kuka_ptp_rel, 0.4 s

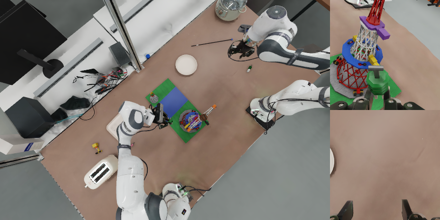R joints 7 -20 1 -128 -1 109 64, 443 -458 346, -1 -3 -100, -80 -60 2, 67. L joints 8 30 -38 -95 -27 91 100, 419 155 259, -68 -44 -59, -70 62 35, 14. Camera 409 205 1181, 10 -9 -99, -68 -74 0

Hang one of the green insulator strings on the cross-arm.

R: PTP_REL {A1 0.05, A2 -0.02, A3 -0.03, A4 0.00, A5 0.00, A6 0.00, A7 0.02}
L: PTP_REL {A1 -7.83, A2 5.01, A3 -4.81, A4 12.96, A5 12.08, A6 -12.33, A7 16.89}
L: GRIP(0.0)
